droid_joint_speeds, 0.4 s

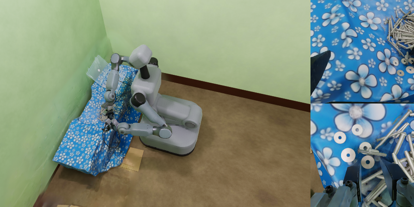R joints -155 -91 93 92 116 -38 22, 322 220 5, 0 34 -94, 94 -31 -11, 26. L joints 121 -71 -73 -136 -25 29 32, 303 335 119, 79 -21 -57, -28 -96 -3, 101. Camera -427 1140 1839, 17 -56 -81, -96 -29 0

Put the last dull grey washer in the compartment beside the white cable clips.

[0.00, 0.01, 0.02, -0.01, -0.01, -0.02, -0.03, 0.75, 0.00, 0.00, 0.00, 0.00, 0.00, 0.00, 0.00, 0.00]
